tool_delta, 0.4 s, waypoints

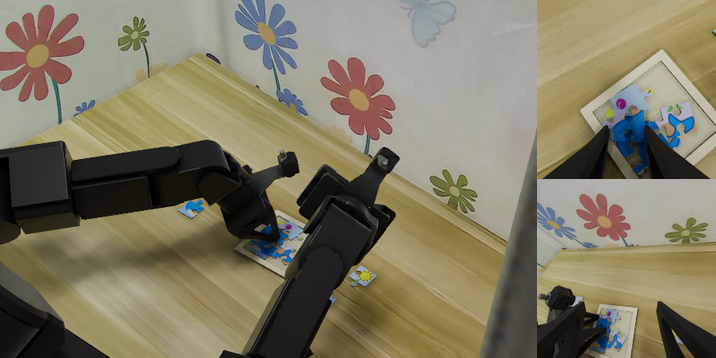R 112 833 903, 17 43 89, 82 44 -37, 70. L 2 969 977, 52 84 15, 27 1 -96, 35. Camera 987, 0 66 75, 100 0 0

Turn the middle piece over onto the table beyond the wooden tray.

R500500500500500500499 L512495493501503500490
